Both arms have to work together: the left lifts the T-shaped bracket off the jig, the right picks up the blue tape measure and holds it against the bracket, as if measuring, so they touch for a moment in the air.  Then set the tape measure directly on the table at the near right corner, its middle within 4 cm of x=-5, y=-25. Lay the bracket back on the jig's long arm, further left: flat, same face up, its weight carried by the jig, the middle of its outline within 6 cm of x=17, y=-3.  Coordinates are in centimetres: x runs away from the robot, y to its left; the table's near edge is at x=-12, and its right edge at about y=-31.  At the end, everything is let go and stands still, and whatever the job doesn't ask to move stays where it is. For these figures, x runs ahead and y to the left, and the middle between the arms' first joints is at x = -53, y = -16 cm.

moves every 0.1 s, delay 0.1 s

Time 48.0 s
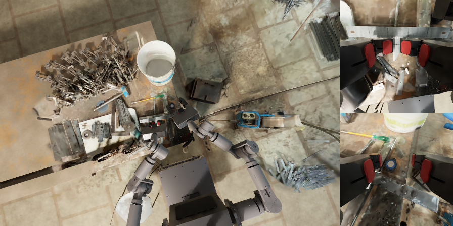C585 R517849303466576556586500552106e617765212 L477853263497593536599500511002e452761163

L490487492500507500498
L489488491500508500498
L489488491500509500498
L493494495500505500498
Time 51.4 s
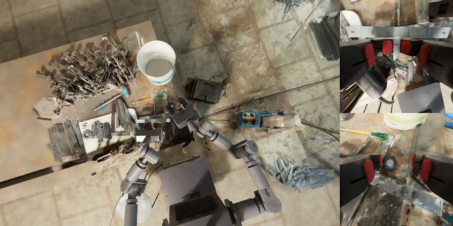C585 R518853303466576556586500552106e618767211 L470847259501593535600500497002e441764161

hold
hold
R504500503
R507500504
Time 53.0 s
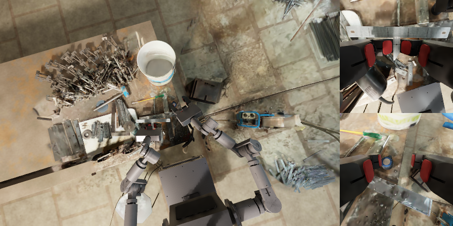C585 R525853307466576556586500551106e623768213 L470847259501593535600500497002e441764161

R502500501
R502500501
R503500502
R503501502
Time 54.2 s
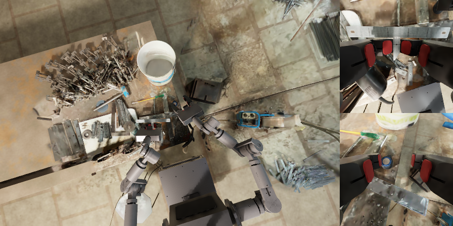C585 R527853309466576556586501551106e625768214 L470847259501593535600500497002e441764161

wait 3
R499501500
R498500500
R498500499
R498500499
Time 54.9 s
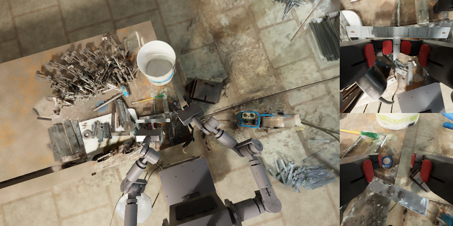C585 R527853308466576556586500552106e625768214 L470847259501593535600500497002e441764161

R498501500
R498501500
R498500500
R498500500
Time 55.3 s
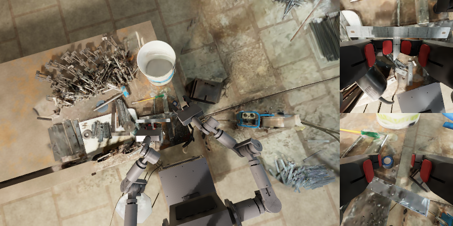C585 R526854308466576556586500552106e624768214 L470847259501593535600500497002e441764161

R497501500
R497501499
R498500499
R498500500
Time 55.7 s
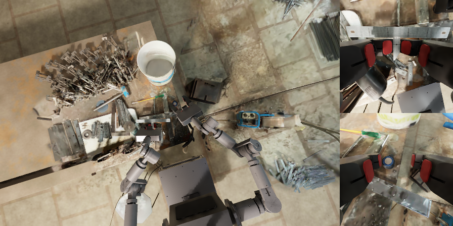C585 R525854308466576556585500552106e623768213 L470847259501593535600500497002e441764161

R497501500
R498501500
R498501500
hold
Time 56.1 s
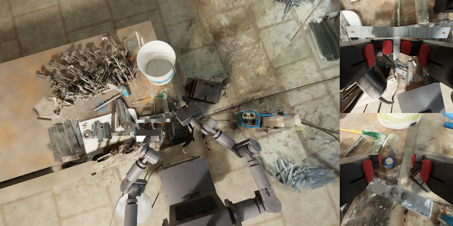C585 R525854308466576556586500552106e622768213 L470847259501593535600500497002e441764161

R499501499
R498502500
R498502500
R498502499
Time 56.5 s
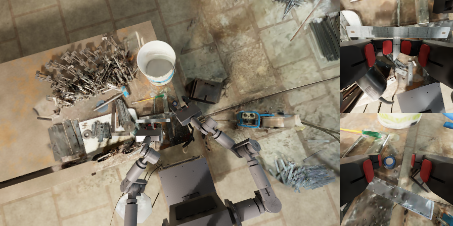C585 R524855308466576556586500552106e622768213 L470847259501593535600500497002e441764161

hold
R499501500
R499502500
R499503500
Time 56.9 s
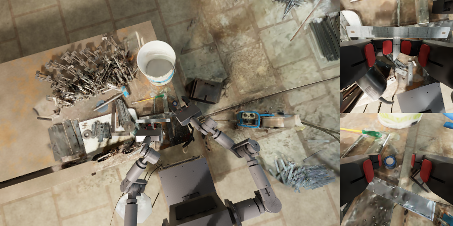C585 R524855308466576556586500552106e621768212 L470847259501593535600500497002e441764161

R500503500
R500502500
R500502500
hold
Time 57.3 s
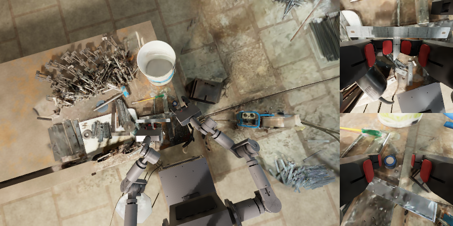C585 R523857308466576556586500552106e621769212 L470847259501593535600500497002e441764161

R499502500
hold
R500502500
R500503500
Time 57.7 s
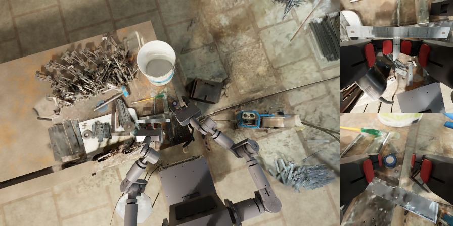C585 R523857308466576556586500552106e621769212 L470847259501593535600500497002e441764161

R500503500
R500502500
R500502500
R500502500
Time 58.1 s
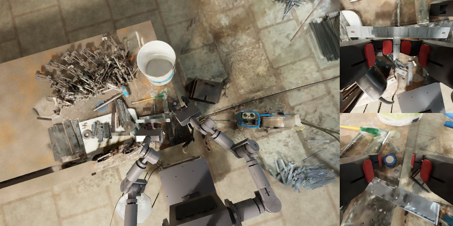C585 R523858308466576556586500552106e621770212 L470847259501593535600500497002e441764161

R500502500
R500502500
R500500500
R500500500
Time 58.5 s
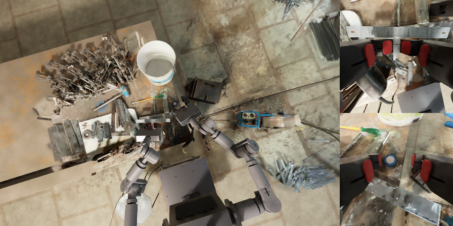C585 R523858308466576556586501552106e621770212 L470847259501593535600500497002e441764161

R501500499
hold
hold
hold
hold
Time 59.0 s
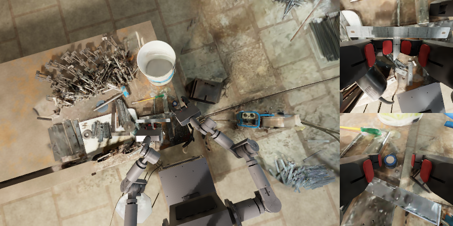C585 R523858308466576556586501551106e621770212 L470847259501593535600500497002e441764161

R500500500500500500460
R500500500500500500460
R500500500500500500460
R499500500500500500460
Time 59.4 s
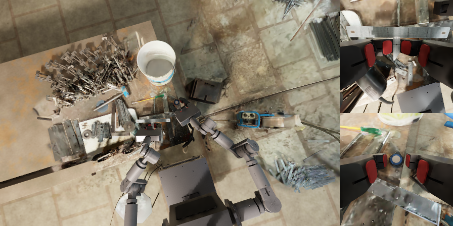C585 R523859308466576556586501552058e621770212 L470847259501593535600500497002e441764161

R497501500500500500467
R496501500500500500488
R495501499500500500493
R494502499500500500493
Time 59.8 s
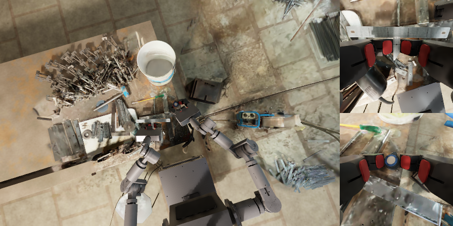C585 R523860307467576555586500552019e619770211 L470847259501593535600500497002e441764161

R494502499500500500493
R495501500
R497501501
hold
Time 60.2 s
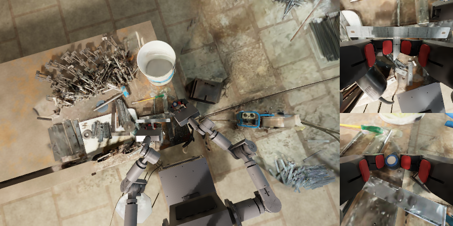C585 R521860307466576556586500552018e617770210 L470847259501593535600500497002e441764161

hold
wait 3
R499496500
R499492500
R501487499
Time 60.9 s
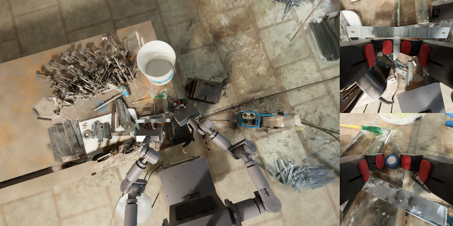C585 R521860307467576555586500552018e617769210 L470847259501593535600500497002e441764161

R501483498
R501481498
R501481497
R502489499
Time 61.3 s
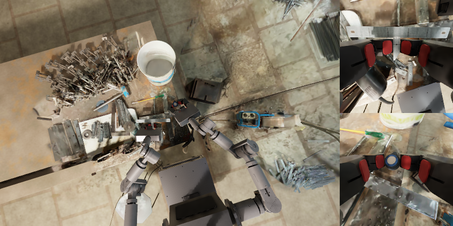C585 R521853306467576555586500552018e619767212 L470847259501593535600500497002e441764161

R501497500
hold
hold
hold
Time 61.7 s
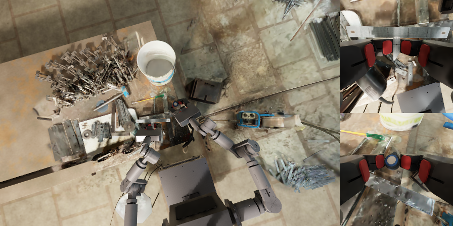C585 R522852306467576556586500551018e621766213 L470847259501593535600500497002e441764161

R508487487500495501494
R517475474500489500494
R518483478500489500494
R511493486500489500494
R507496489500489500494
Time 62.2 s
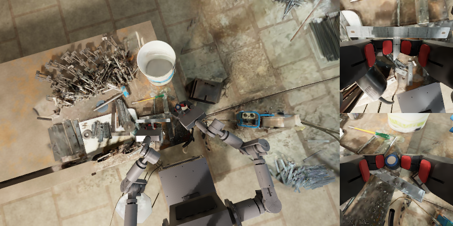C585 R526845298459576550578500563018e635766217 L470847259501593535600500497002e441764161

R504498492500493500494
R502498491500491500494
R501498488500487500494
R502498490499489501493
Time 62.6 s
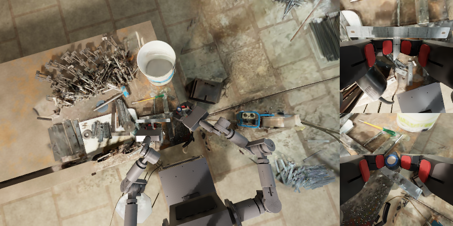C585 R528844293452576544567499574018e643767217 L470847259501593535600500497002e441764161

R500499489499490501493
R497499487500489500493
R495499486500488500493
R497499492500493500493
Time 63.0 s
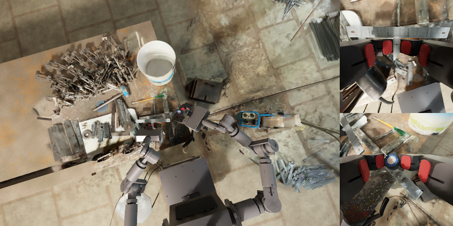C585 R526843288445576535553500585018e647768217 L470847259501593535600500497002e441764161

R496500493500494501493
R493500490500492500493
R493500488499491500493
R492499487500491500493
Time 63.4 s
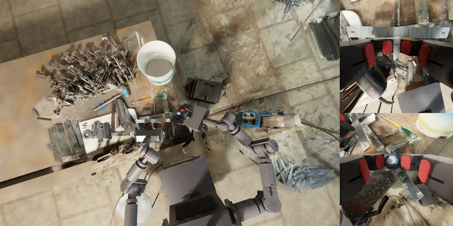C585 R525844284442576528544500590018e648769217 L470847259501593535600500497002e441764161

R491499488500492500493
R492499490500494500493
R493500491500495500493
R493500492500495501493
